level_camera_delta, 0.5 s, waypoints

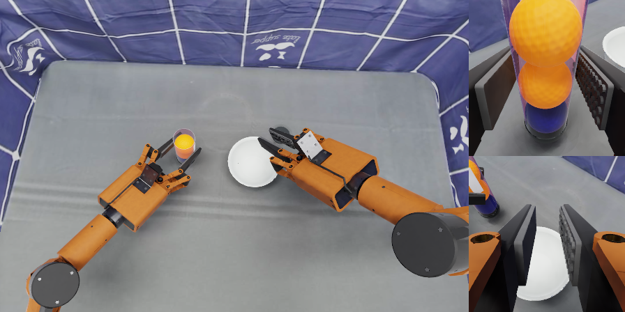R 69 544 213, -50 64 58, 75 -1 66, 18. L -93 625 230, 53 34 77, 79 12 -60, 41. Camera 723, 1 95 32, 100 -1 0

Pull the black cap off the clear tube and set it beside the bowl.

R504502502500501500499 L517486511506503508481
